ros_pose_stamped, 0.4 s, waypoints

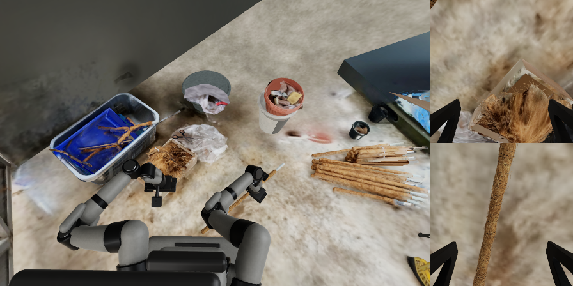R 435 -260 117, 14 8 -99, -58 -80 -14, 88. L 367 172 288, 2 -1 -100, -2 100 -1, 89. Camera -91 -50 1376, 56 -1 -83, 2 -100 3
right_pose: {position: {x: 0.4351, y: -0.2598, z: 0.1173}, orientation: {x: -0.948, y: 0.310, z: -0.052, w: 0.059}}
right_gripper: {position: 0.0880}
left_pose: {position: {x: 0.3671, y: 0.1722, z: 0.2881}, orientation: {x: -0.010, y: 1.000, z: -0.007, w: 0.010}}
left_gripper: {position: 0.0892}

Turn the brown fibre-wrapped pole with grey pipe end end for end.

right_pose: {position: {x: 0.4333, y: -0.2562, z: 0.1157}, orientation: {x: -0.948, y: 0.309, z: -0.052, w: 0.057}}
right_gripper: {position: 0.0898}
left_pose: {position: {x: 0.3658, y: 0.1703, z: 0.2873}, orientation: {x: -0.011, y: 1.000, z: -0.006, w: 0.009}}
